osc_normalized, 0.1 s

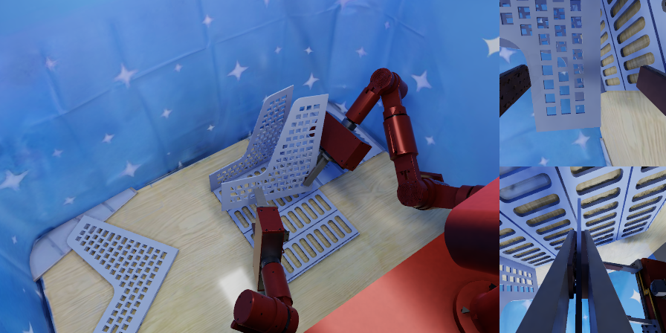R 419 -183 89, -8 66 -75, -95 17 25, 3. L 401 -17 112, 85 -38 -37, -29 24 -93, 94. Camera 43 229 852, 51 -32 -79, -53 -85 0

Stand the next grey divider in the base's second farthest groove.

[0.061, -0.036, -0.023, -0.031, -0.065, 0.050, 1.00, -0.053, -0.004, -0.048, 0.021, 0.094, -0.112, -1.00]
